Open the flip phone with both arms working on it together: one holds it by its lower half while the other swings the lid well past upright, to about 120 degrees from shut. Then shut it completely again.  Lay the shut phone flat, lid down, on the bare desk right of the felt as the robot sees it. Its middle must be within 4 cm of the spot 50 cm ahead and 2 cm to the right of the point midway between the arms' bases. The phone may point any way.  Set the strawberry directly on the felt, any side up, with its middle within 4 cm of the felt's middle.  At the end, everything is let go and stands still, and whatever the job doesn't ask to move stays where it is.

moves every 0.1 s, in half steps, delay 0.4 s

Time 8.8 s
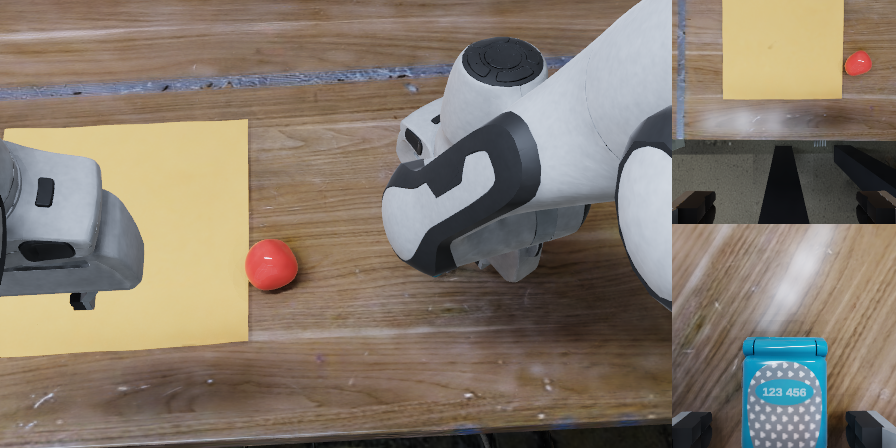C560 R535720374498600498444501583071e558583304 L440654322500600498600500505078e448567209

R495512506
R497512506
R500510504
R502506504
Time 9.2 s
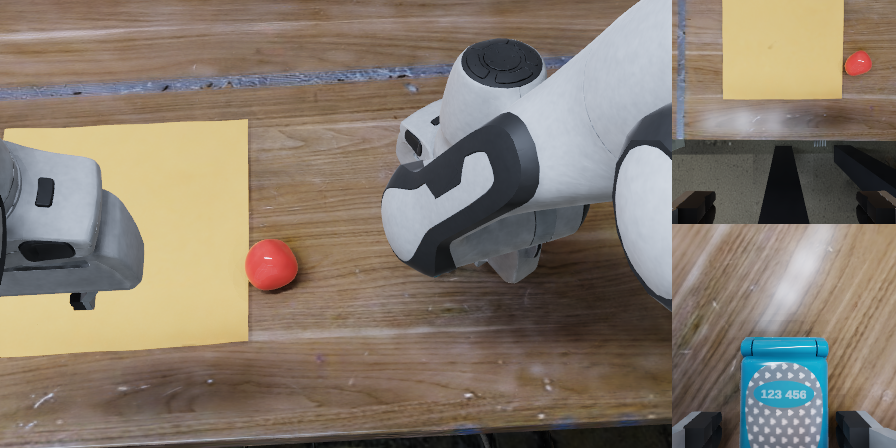C560 R535721374498600498444501583063e558583304 L440654322500600498600500505078e448567209

hold
hold
R502496500
R500496498
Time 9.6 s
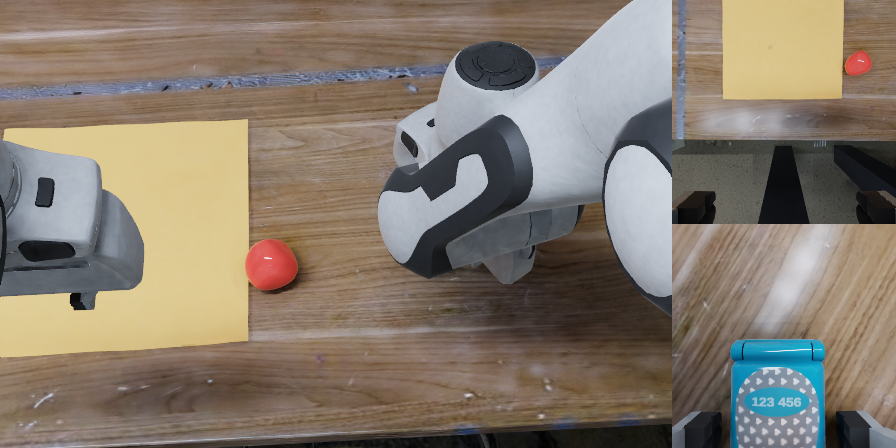C560 R534723375499600498445501583063e557584305 L440654322500600498600500505078e448567209

R500496498
R500496498
R500496498
R500496498
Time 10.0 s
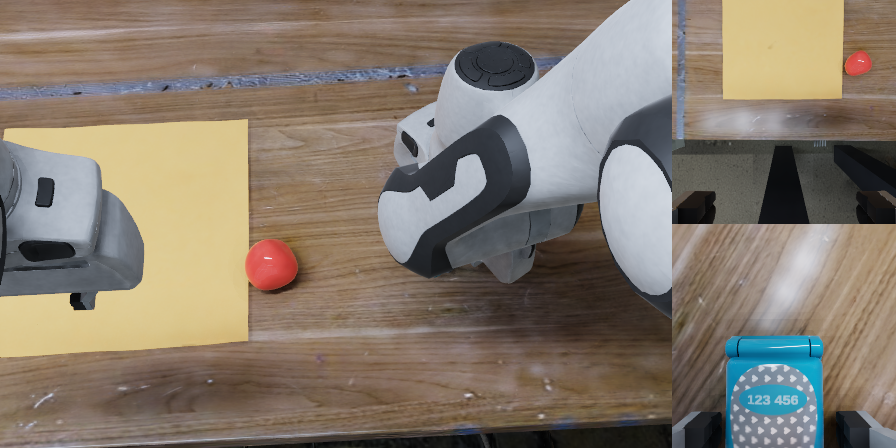C560 R534723375499600498445501583063e557585306 L440654322500600498600500505078e448567209

R500496498
R500496498
R500496498500500500494
R500496498500500500494
R500496498500500500489
R500496498500500500489
R500496498500500500489
R500498496500500500489
R500498496500500500494
R500498496500500500494
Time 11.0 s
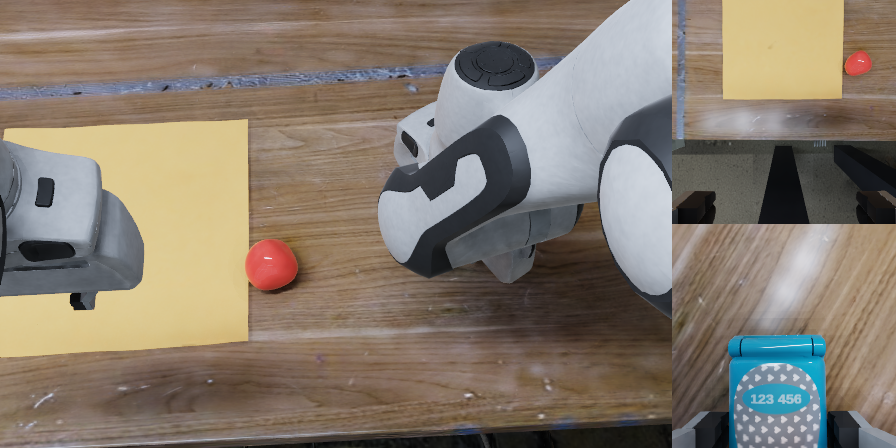C560 R534723375499600498445501583052e557585306 L440654322500600498600500505078e448567209

R500498496500500500494
R500498496500500500504
R500500496
R500500496
